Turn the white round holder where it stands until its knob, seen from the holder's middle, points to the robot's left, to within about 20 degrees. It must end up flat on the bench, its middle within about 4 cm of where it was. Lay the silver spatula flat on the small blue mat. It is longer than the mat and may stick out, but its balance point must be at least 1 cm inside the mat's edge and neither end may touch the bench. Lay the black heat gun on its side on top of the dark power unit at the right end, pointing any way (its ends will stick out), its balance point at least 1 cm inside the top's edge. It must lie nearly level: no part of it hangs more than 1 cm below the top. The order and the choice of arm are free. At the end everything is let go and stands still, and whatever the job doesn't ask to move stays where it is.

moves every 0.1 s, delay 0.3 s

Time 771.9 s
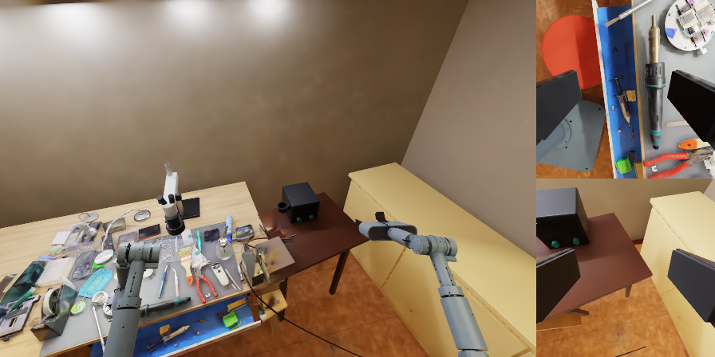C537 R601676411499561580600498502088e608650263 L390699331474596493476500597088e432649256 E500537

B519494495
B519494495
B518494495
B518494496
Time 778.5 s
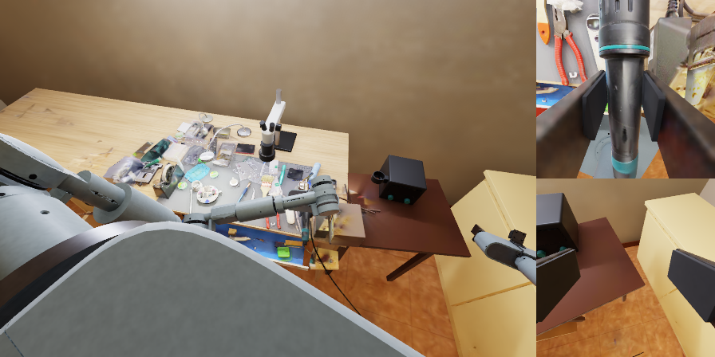C552 R678672331542561568586498449088e606646202 L535693361501597526599501490031e452640321 E532552

hold
hold
hold
L509502502
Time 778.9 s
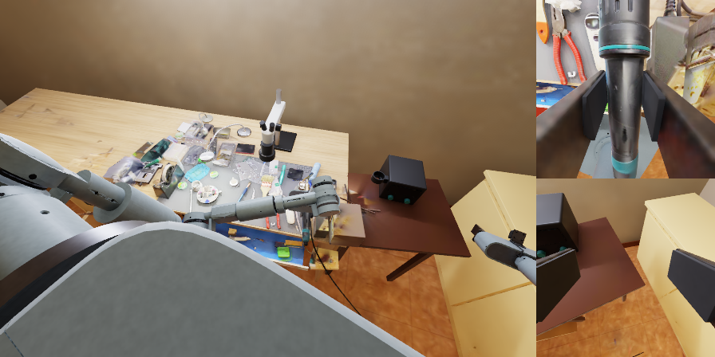C552 R678672331542561568586498449088e606646202 L536693361502597526599501489031e454639322 E532552

L518504504
L530506506
L541507508e532478514
L533513506e526480515
L522518505
L512519503
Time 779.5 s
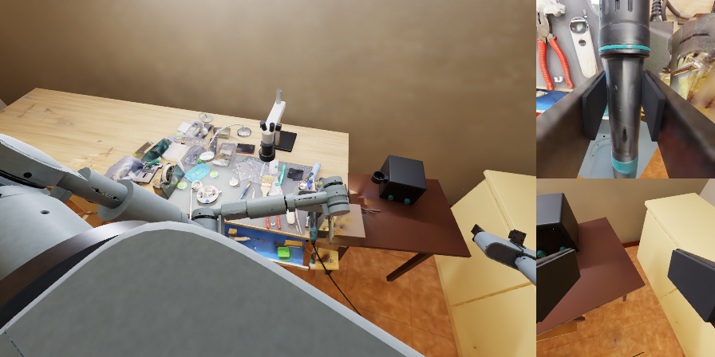C552 R678672331542561568586498449088e606646202 L545696363502597526599501489031e459636324 E532552

L503520500
L500515500
L500510500e498497507
L500505500500500500514e498497508
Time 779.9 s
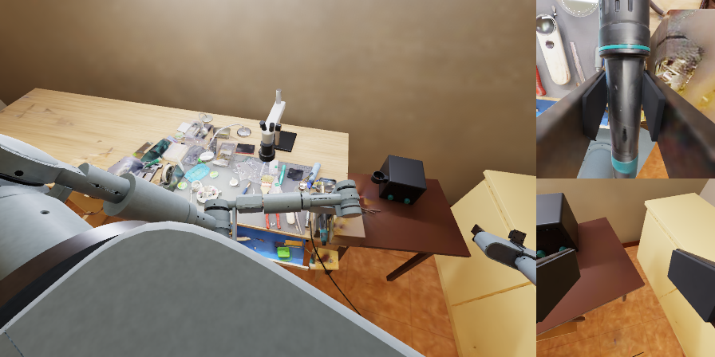C552 R678672331542561568586498449088e606646202 L554704365502597526599501490031e467630327 E532552

L500500501501501500509
hold
hold
hold
